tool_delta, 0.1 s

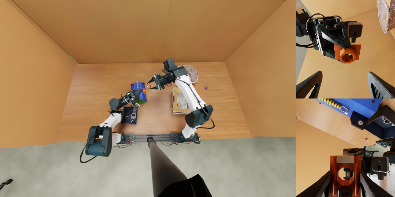R 11 621 322, -83 55 -9, 33 35 -88, 38. L -52 632 289, 85 -15 50, -4 93 36, 61. Camera 896, 0 94 35, 100 0 0

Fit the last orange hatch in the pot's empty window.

R489505499500497498462 L500500500500500500501
